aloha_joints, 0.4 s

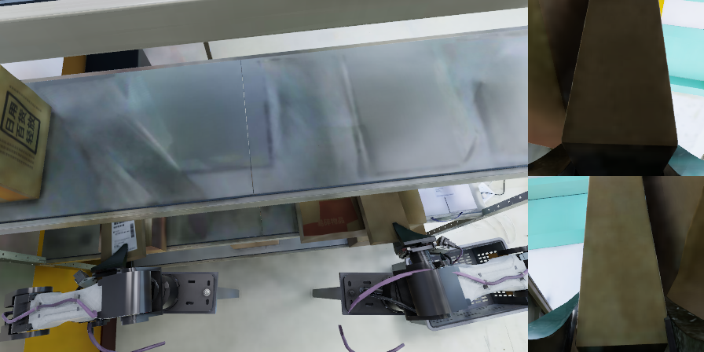R joints -80 204 94 11 -80 -8, 195 -379 -340, 97 19 -17, -17 -1 -99, 35. L joints 98 204 100 18 77 -5, 130 485 -349, 96 16 -22, 21 5 98, 29. Camera -2 8 696, 34 3 -94, 0 -100 -3
[1.718, 3.554, 1.737, 0.317, 1.352, -0.092, 0.33, -1.405, 3.564, 1.637, 0.193, -1.397, -0.140, 0.41]

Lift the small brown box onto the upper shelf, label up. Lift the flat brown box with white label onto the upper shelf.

[1.773, 3.276, 1.483, 0.194, 1.217, 0.030, 0.00, -1.432, 3.283, 1.461, 0.054, -1.296, -0.317, 0.00]
